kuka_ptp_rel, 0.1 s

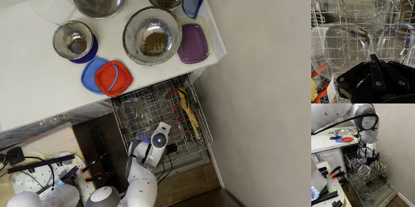R joints -19 65 22 -102 -57 158 -40, 568 73 -297, 2 0 -100, -100 7 -2, 0. Camera 570 145 979, 5 10 -99, 91 -41 0

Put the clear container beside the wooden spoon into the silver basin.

PTP_REL {A1 -0.16, A2 -0.44, A3 0.24, A4 -0.23, A5 0.27, A6 -0.27, A7 -0.27}
GRIP(0.2)
